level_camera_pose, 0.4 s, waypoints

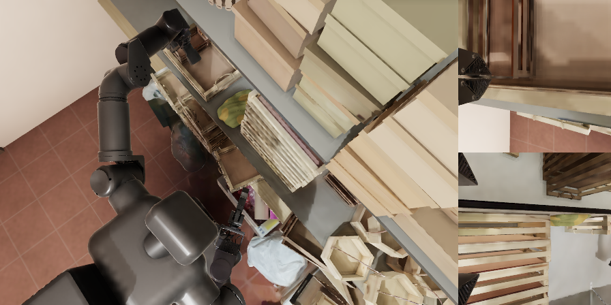R 73 1107 181, 34 -3 94, -1 -100 -2, 103. L -254 1073 816, -28 90 34, -78 0 -63, 3. Camera 1531, 0 96 28, 100 0 0
R518777295534497594499400498103 L436768454472590534422500437003

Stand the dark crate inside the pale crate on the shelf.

L437768454473590534422500437000
